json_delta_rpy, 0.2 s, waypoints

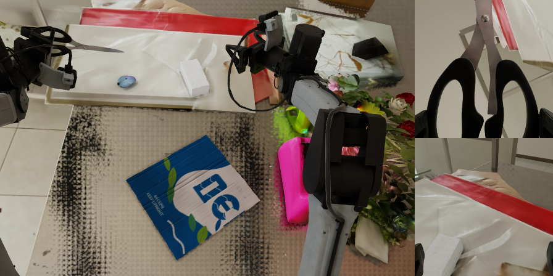R 645 -157 180, 76 61 -21, 63 -78 -1, 98. L 600 323 167, 96 -17 -22, -15 35 -92, 85. Camera 10 -3 714, 53 -9 -84, -1 -100 9

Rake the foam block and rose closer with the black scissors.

{"right": {"position": {"x": 0.0, "y": -0.1, "z": 0.2}, "rotation": {"roll": -0.1, "pitch": 0.0, "yaw": 0.0}}, "left": {"position": {"x": 1.1, "y": 0.1, "z": 12.5}, "rotation": {"roll": 0.4, "pitch": -1.3, "yaw": -0.5}, "grip": 0.44}}
